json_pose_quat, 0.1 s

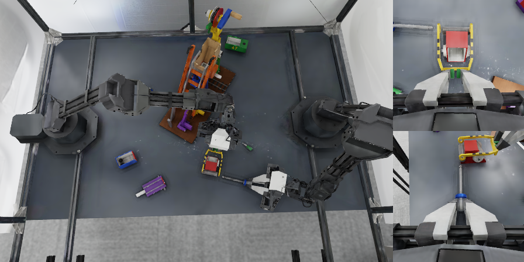R -219 -190 20, 23 84 -49, 96 -27 -1, 9. L -89 -74 39, -48 17 -86, 23 97 6, 18. Camera -319 -13 968, 30 1 -95, -2 -100 -1
{"right": {"position": [-0.219, -0.190, 0.020], "rotation": [0.307, -0.689, -0.521, -0.400], "gripper": 0.009}, "left": {"position": [-0.089, -0.074, 0.039], "rotation": [0.256, -0.102, -0.959, -0.061], "gripper": 0.018}}

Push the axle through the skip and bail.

{"right": {"gripper": 0.000}, "left": {"position": [-0.089, -0.071, 0.038], "rotation": [0.256, -0.102, -0.959, -0.063], "gripper": 0.000}}
